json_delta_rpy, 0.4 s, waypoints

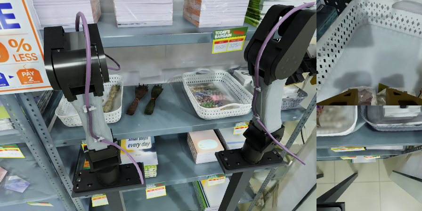R 106 -405 227, 47 -1 -88, -3 -100 -1, 93. L 373 326 127, 79 31 -53, 36 -93 -2, 19. Camera -348 139 521, 80 -13 -59, -16 -99 0

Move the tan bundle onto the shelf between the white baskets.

{"right": {"position": {"x": 0.0, "y": 0.1, "z": 0.0}, "rotation": {"roll": 0.1, "pitch": 0.0, "yaw": 0.0}}, "left": {"grip": 0.11}}
